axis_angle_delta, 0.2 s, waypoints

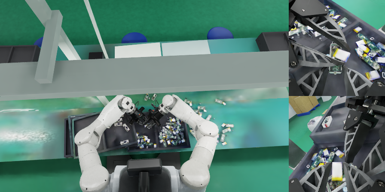R 323 -32 122, -49 69 -53, 87 38 -32, 23. L 350 -12 114, -42 -49 -77, -76 65 0, 22. Camera 78 -1 1315, 37 -2 -93, -6 -100 0

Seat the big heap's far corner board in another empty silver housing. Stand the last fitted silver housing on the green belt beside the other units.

right position: 0.5 -0.4 0.3; rotation: -0.06 -0.72 -0.69 0.4; gripper: 2.5
left position: -0.1 -0.1 0.2; rotation: -0.93 0.04 -0.37 0.3; gripper: 0.5
